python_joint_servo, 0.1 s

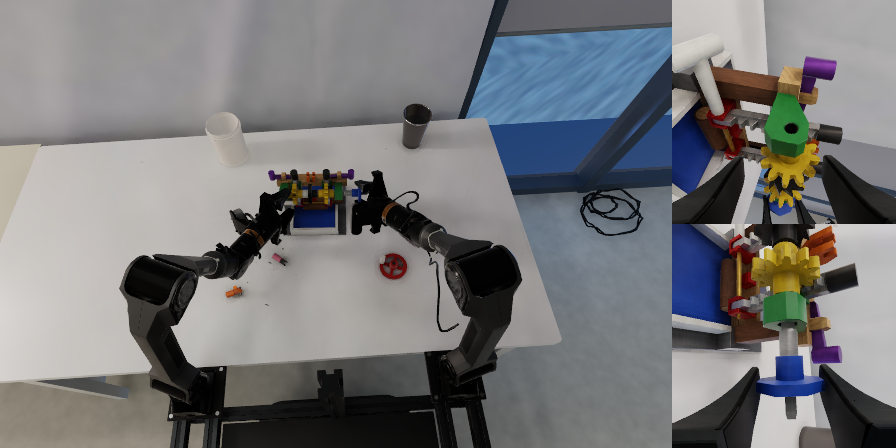R joints 20 103 -49 -33 -26 -47, 436 -110 138, 76 47 -44, 52 -4 85, 46. L joints -23 106 -39 13 -53 -106, 417 79 141, 82 -53 -21, 25 1 97, 63. Camera -124 -39 979, 49 0 -87, -5 -100 -3
right.servo_j([0.342, 1.796, -0.852, -0.583, -0.447, -0.826])
right.gripper.move(0.046)
left.servo_j([-0.406, 1.855, -0.685, 0.228, -0.920, -1.842])
left.gripper.move(0.063)

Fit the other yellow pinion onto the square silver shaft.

right.servo_j([0.341, 1.796, -0.853, -0.590, -0.447, -0.819])
right.gripper.move(0.000)
left.servo_j([-0.395, 1.843, -0.676, 0.255, -0.937, -1.851])
